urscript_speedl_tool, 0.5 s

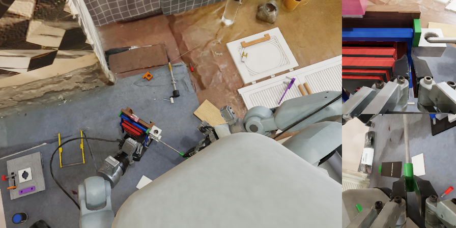R 54 968 132, -76 58 -29, 35 74 57, 12. L -100 996 214, 47 50 73, 85 -1 -53, 5. Camera 1202, 0 96 29, 100 0 0

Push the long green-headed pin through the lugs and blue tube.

speedl(in_tool([0.024, 0.000, 0.014, 0.00, 0.00, 0.00]), a=5) # right
rq_move(255) # right
speedl(in_tool([0.000, 0.000, 0.000, 0.01, 0.00, 0.00]), a=5) # left
rq_move(255) # left
